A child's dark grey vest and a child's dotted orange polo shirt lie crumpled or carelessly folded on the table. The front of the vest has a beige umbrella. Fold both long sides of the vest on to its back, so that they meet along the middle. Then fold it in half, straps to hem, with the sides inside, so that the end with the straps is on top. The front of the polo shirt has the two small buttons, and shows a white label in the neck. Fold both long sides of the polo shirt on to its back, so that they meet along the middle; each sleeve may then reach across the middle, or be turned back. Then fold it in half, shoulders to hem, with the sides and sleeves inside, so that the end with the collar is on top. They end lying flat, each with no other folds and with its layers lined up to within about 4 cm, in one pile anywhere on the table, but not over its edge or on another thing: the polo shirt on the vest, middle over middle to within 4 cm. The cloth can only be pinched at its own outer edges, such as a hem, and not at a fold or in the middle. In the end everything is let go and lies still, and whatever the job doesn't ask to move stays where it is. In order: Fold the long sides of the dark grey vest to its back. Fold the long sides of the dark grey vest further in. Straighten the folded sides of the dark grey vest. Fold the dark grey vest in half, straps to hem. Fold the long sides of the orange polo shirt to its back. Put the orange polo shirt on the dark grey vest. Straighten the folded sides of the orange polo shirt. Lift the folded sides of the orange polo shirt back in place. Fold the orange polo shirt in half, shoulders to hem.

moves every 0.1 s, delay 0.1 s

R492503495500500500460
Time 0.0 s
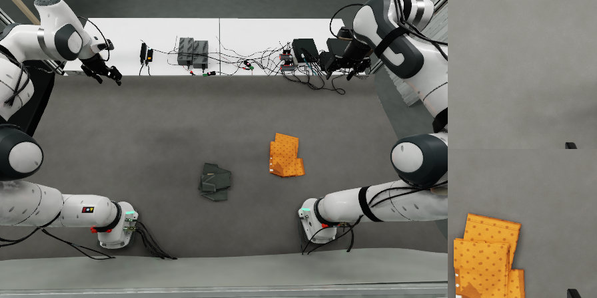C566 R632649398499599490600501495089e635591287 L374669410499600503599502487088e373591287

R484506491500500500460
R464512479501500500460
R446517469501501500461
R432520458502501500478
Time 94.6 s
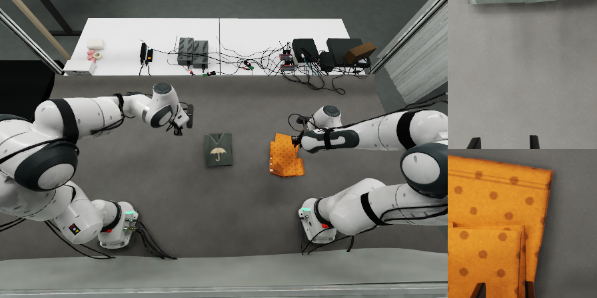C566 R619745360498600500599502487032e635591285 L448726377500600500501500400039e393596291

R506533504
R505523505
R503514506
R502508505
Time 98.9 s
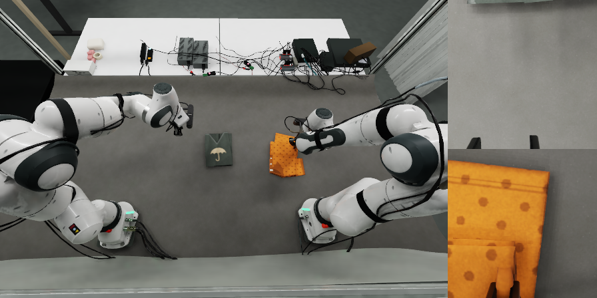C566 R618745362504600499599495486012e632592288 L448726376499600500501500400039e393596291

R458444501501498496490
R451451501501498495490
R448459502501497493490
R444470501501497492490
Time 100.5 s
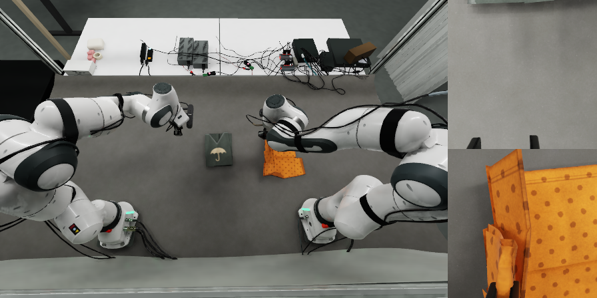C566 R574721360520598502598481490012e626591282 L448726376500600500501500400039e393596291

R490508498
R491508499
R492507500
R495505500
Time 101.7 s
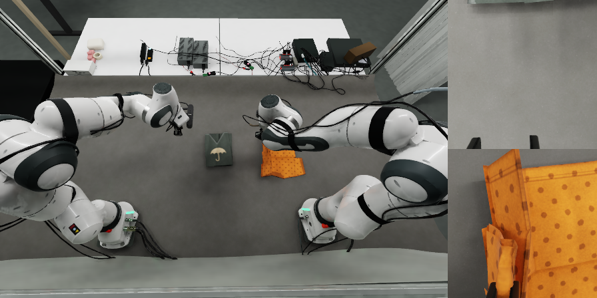C566 R571724360521598500597479490012e622592285 L448726376500600500501500400039e393596291

R502497499
R502497499
R499497496
R496497492
R488498484500499499490
R480498477
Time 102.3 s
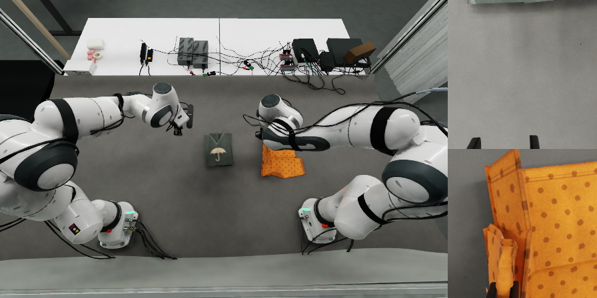C566 R570723360520598500597480491012e622592284 L448726376500600500501500400039e393596291

R469498467
R462497461501501498490
R458496458
R457495457501501497490
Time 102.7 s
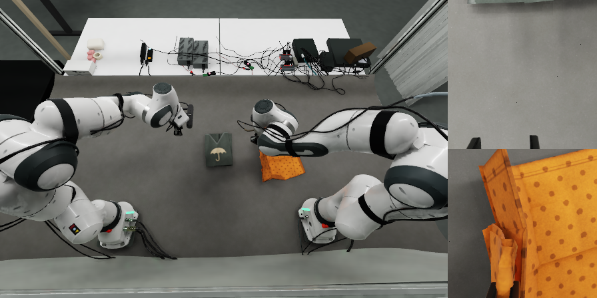C566 R562723351521598499597479493012e621591282 L448726376500600500501500400039e393596291

R458496456
R459497455501501497490
R461499454501502498490
R463501452501502497490
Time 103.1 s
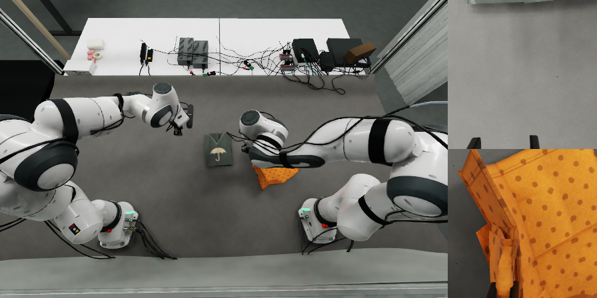C566 R550720337523597500597477495012e619591280 L448726376500600500501500400039e393596291

R466504451501502497490
R468505450501502497490
R468507449501502497490
R468508449501502497490
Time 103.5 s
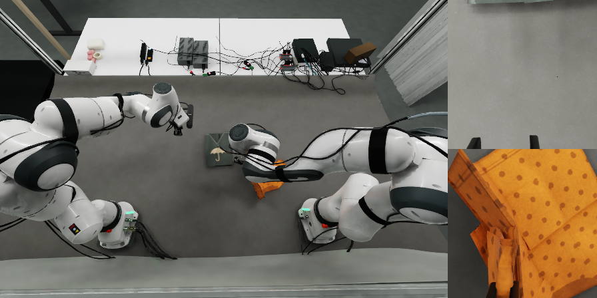C566 R541719322524597500597476495012e617591277 L448726376500600500501500400039e393596291

R466509450501502497490
R463510451501502496490
R457512455501501495490
R452513458501501494490
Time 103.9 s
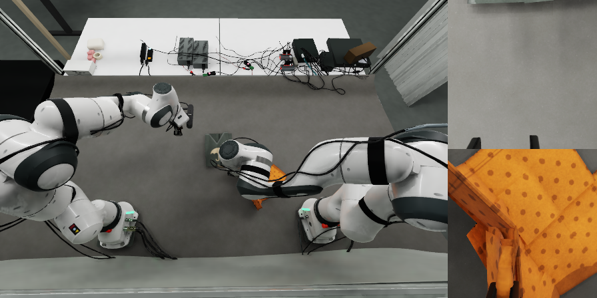C566 R532718305526597501597474497012e613592275 L448726376500600500501500400039e393596291

R445515464500501494490
R440517470500502493490
R435519478500502494490
R432521485500502495490
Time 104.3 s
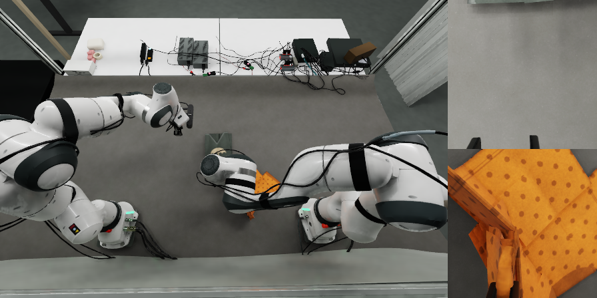C566 R520718295529596501596471498012e604595276 L448726376500600500501500400039e393596291

R430523492500502496490
R429524497500501496490
R430529500501501496490
R431533502501501496490
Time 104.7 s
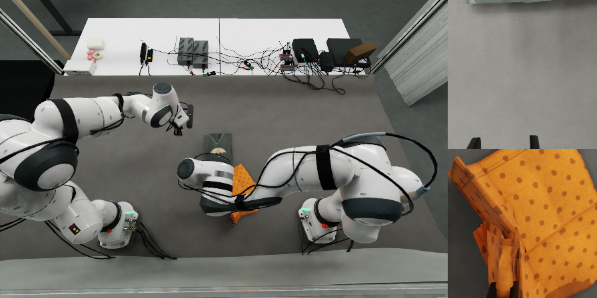C566 R503720292531595500595469500012e590604279 L448726376499600500501500400039e393596291

R434542504502501494490
R438549505503501493490
R444556507503501491490
R448562508504501491490
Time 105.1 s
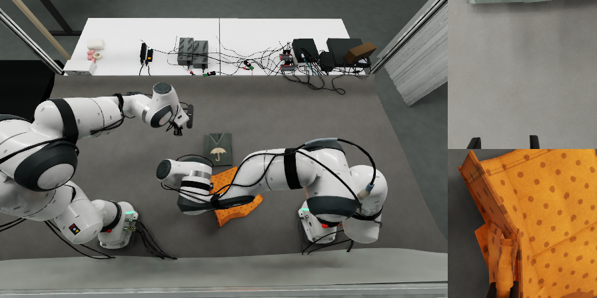C566 R487726292535594497594465502012e574618281 L448726376499600500501500400039e393596291

R457559510505501492490
R464554511506501493490
R473543511507500495490
R480533511507500497490
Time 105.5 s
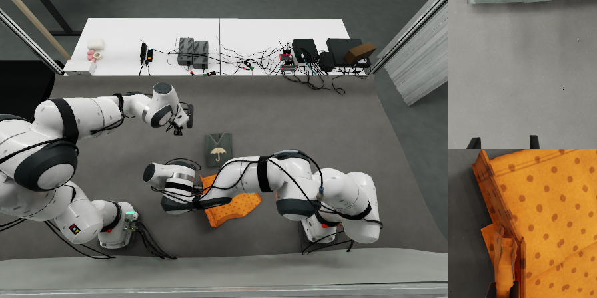C566 R477738292541591495591459502012e561637282 L448726376499600500501500400039e393596291

R486524510507500498490
R491518510507500499490
R495517510506500499490
R497517510506500499490
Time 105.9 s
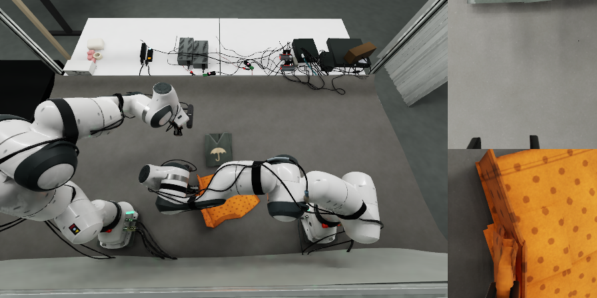C566 R473740292542591496591458502012e558647281 L448726376499600500501500400039e393596291

R498518509506500498490
R499519509506500498490
R498519507505500499490
R498516504504501499490
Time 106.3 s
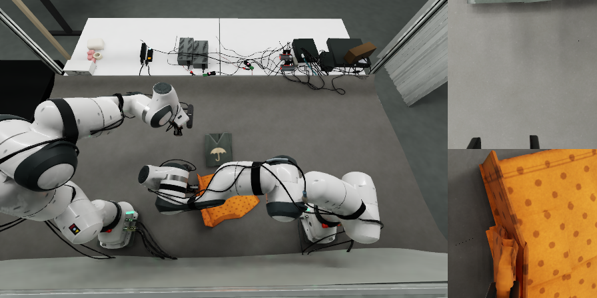C566 R473742294543590498590457501012e557649281 L448726376499600500501500400039e393596291

R499511501503501500490
R499506501
hold
R499495501
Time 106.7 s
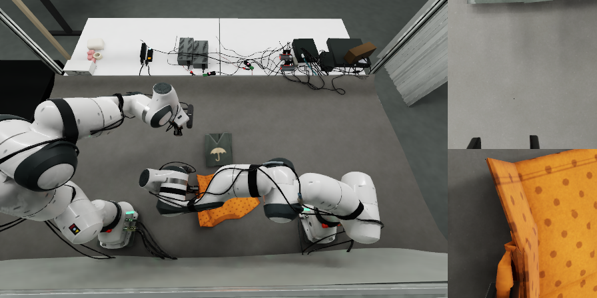C566 R473746294544590501590456500012e556652281 L448726376500600500501500400039e393596291

R500494501
R500495500
R502495499
R502495499
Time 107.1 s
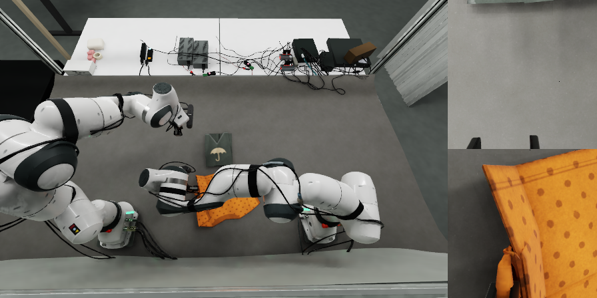C566 R472746294543590501590457499012e556653281 L448726376500600500501500400039e393596291

R503496499
R503497499
R504498499
R504500499
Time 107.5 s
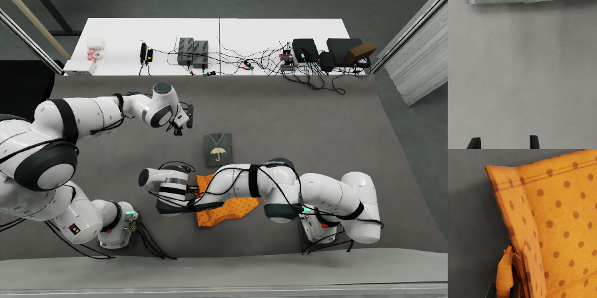C566 R472745294543590501590457499012e556652281 L448726376500600500501500400039e393596291

R504500499
R503501499
hold
hold
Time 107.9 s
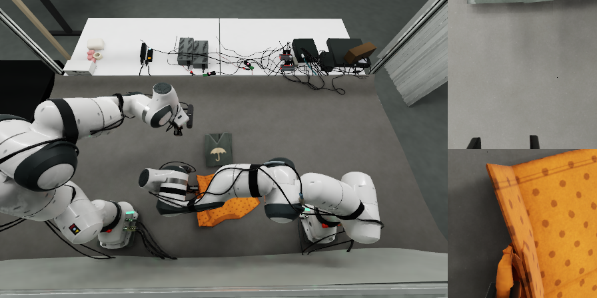C566 R473745294544590501590456499012e556651281 L448726376500600500501500400039e393596291

hold
hold
hold
R498501496501503500490
R497502492502506500490
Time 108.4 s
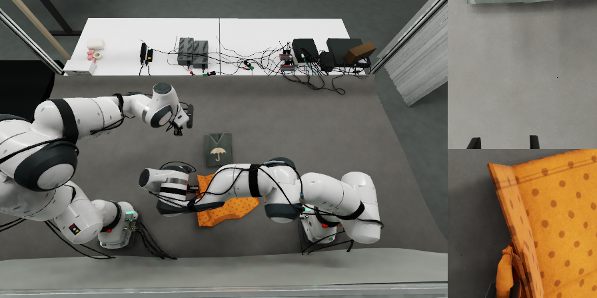C566 R473745294544590501590456499012e556651281 L448726376500600500501500400039e393596291

R496503488503508500490
R495504485504509500490
R495504486502507500528
R495504488501504500528
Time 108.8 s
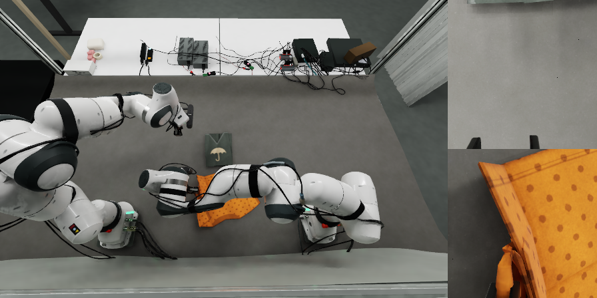C566 R473745293544590502590457490012e556651280 L448726376500600500501500400039e393596291

R496504491500502500528
R496504494499501500519
R496504494499501500506
R496504495
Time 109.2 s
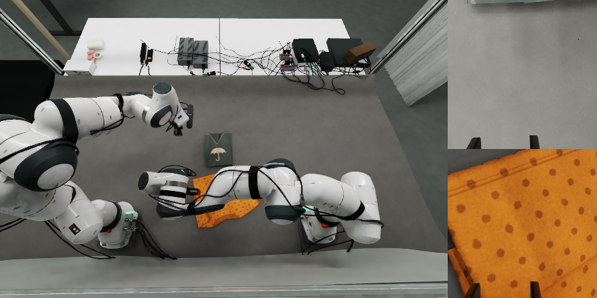C566 R473745292544590502590457489040e556651279 L448726376500600500501500400039e393596291

R496504495
R496504495
R497503497
R498502499
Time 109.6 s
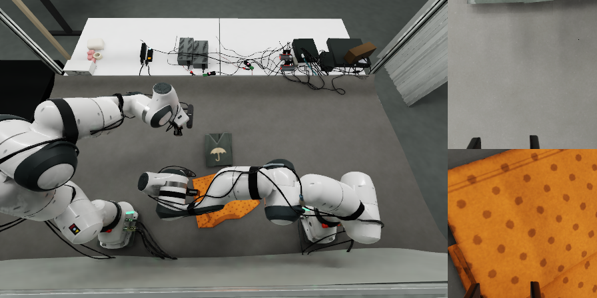C566 R472746290543590501590457489040e556652279 L448726376500600500501500400039e393596291

hold
hold
R499489501499496501494
R499479501498491501494
